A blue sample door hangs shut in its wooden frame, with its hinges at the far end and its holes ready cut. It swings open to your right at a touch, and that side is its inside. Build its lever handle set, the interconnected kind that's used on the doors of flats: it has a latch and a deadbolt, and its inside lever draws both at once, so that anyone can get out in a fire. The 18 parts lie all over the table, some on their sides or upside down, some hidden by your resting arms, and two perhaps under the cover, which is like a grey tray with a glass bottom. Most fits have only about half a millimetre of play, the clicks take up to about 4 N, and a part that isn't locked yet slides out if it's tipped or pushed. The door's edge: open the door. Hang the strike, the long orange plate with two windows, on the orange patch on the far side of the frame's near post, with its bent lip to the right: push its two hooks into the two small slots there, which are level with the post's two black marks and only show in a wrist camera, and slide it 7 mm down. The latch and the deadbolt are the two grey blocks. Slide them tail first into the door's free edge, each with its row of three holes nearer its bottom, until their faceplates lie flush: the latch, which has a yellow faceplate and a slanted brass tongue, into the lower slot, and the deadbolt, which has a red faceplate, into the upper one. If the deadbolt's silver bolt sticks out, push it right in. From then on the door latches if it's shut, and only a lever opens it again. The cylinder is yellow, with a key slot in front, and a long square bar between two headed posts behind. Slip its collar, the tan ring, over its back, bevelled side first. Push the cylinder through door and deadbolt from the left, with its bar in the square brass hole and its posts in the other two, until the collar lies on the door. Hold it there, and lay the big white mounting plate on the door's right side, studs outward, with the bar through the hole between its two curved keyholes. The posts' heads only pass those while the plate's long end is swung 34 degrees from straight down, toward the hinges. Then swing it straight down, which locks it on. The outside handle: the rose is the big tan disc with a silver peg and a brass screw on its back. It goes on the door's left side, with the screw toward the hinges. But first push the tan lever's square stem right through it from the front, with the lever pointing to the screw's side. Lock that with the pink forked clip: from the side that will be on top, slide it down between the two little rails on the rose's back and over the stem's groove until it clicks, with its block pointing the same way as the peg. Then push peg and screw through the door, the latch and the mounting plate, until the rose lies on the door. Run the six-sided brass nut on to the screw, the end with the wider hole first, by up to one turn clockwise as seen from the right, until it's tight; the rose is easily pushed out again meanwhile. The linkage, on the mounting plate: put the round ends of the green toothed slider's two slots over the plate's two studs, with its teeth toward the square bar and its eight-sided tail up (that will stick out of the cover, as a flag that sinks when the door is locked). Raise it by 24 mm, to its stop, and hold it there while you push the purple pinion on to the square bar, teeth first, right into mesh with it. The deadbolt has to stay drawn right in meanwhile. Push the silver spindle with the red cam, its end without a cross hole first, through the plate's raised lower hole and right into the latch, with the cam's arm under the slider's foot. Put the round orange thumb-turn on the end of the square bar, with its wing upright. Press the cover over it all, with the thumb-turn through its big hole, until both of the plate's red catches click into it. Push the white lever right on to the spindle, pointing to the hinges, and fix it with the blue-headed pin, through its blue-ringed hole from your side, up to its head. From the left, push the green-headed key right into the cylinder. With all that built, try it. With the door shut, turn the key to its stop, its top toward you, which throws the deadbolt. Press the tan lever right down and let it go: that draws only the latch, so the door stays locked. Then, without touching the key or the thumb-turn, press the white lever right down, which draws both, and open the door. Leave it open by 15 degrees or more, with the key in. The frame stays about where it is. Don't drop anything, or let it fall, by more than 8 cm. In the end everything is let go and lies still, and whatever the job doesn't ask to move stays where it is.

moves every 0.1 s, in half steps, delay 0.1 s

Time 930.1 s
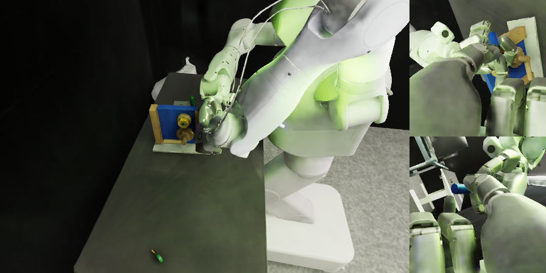C546 R513640391549493413540414530025e542612514 L509636384539571558411545504000e564535357

R504498493
R504500493
R503500497
R500500500502500501488
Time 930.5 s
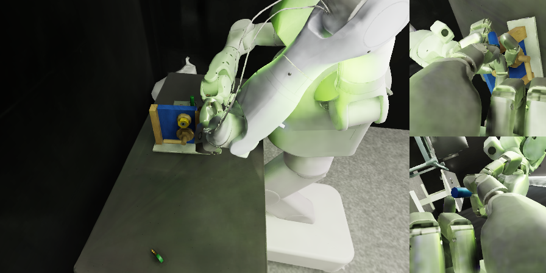C546 R513640389549493413540414530025e541612513 L509636384539571558411545504000e564535357

R500500500502500501488
hold
hold
hold
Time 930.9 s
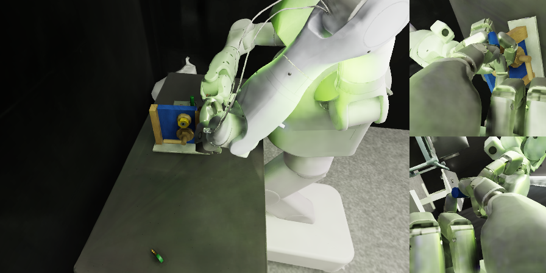C546 R513640389549494413541413529012e541612513 L509635385539571559411545504000e564535357

hold
R500500500500500500488
R500500500500500500488
R500500500500500500493
R500500500500500500493
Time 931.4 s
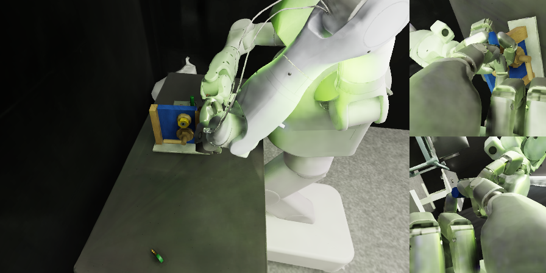C546 R513640389549494413541413529010e541612513 L509635385539571558411545504000e564535357

R500500500500500500493
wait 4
L500500500500500500534
L500500500500500500534
L500500500500500500522
hold
hold
